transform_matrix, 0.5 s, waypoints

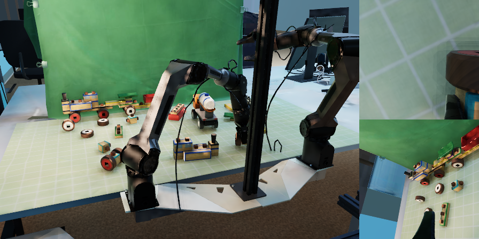R 307 -189 342, 70 65 -30, 14 -53 -83, 72. L 170 -140 38, -10 -22 -97, -89 45 -2, 31. Camera -689 424 499, 88 -31 -36, -33 -94 0
right matrix: 0.698 0.141 0.702 0.307 -0.544 -0.533 0.648 -0.189 0.466 -0.834 -0.296 0.342; gripper: 0.072
left matrix: -0.443 -0.891 -0.095 0.170 -0.863 0.453 -0.224 -0.140 0.242 -0.017 -0.970 0.038; gripper: 0.031

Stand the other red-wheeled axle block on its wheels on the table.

right matrix: 0.699 0.140 0.701 0.307 -0.543 -0.534 0.648 -0.189 0.465 -0.834 -0.297 0.342
left matrix: -0.442 -0.890 -0.110 0.164 -0.867 0.456 -0.202 -0.135 0.230 0.006 -0.973 0.031; gripper: 0.019
